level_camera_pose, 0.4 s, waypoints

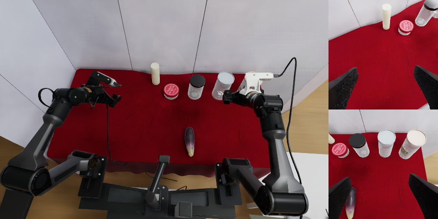R 299 642 438, -1 75 67, 100 0 1, 98. L -241 677 470, 32 75 58, 87 0 -49, 100. Camera 976, 0 87 50, 100 0 0
R575661360499575567600500501098 L440669367532575558587500451100

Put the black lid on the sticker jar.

R574661359498574567600501502100
